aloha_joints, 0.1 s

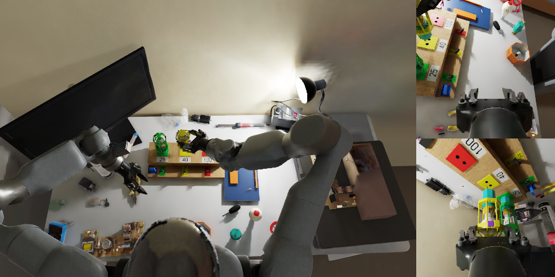R joints 44 70 -120 106 -69 -20 -13, 543 24 188, 54 61 -58, -75 66 0, 61. L joints -17 -26 77 -100 -42 31 62, 350 171 140, -24 -47 -85, -95 -5 29, 58. Camera -20 -39 1305, 44 -3 -90, -2 -100 2
[-0.296, -0.449, 1.336, -1.747, -0.741, 0.549, 1.090, 0.57, 0.769, 1.216, -2.091, 1.856, -1.197, -0.348, -0.221, 0.60]

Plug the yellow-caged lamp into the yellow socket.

[-0.297, -0.449, 1.337, -1.747, -0.741, 0.549, 1.090, 0.57, 0.742, 1.201, -2.110, 1.837, -1.252, -0.394, -0.189, 0.20]
